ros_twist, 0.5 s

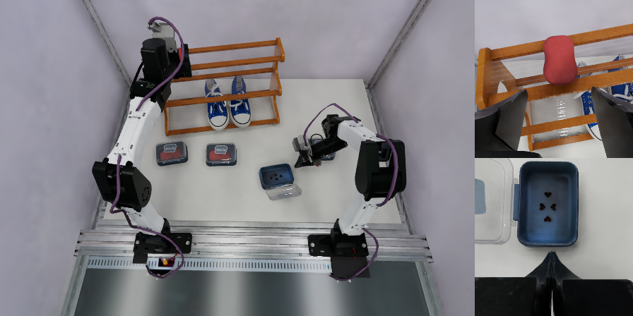R 279 -177 68, -18 79 -59, 98 22 0, 0. L 518 253 346, 96 -1 -27, -1 -100 0, 76. Camera -163 29 960, 47 2 -88, 2 -100 -1

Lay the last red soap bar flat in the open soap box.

right_twist: {linear: {x: 0.000, y: 0.000, z: 0.000}, angular: {x: 0.00, y: 0.00, z: 0.00}}
right_gripper: {position: 0.000}
left_twist: {linear: {x: 0.054, y: -0.002, z: -0.024}, angular: {x: 0.01, y: -0.01, z: 0.14}}
left_gripper: {position: 0.075}
